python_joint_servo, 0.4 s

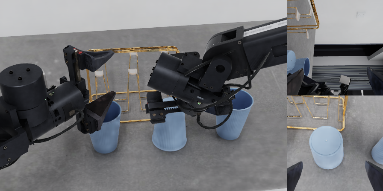R joints 66 78 54 -46 37 59, 207 -83 128, 63 0 -78, 3 -100 2, 87. L joints -51 41 15 27 -2 -89, 202 64 234, 67 -75 -1, 0 -1 100, 86. Camera -340 74 598, 79 -11 -61, -13 -99 0
right.servo_j([1.156, 1.365, 0.935, -0.806, 0.638, 1.023])
right.gripper.move(0.087)
left.servo_j([-0.889, 0.716, 0.260, 0.468, -0.043, -1.551])
left.gripper.move(0.086)

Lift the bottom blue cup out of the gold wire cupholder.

right.servo_j([1.162, 1.390, 0.958, -0.795, 0.637, 1.035])
right.gripper.move(0.088)
left.gripper.move(0.088)
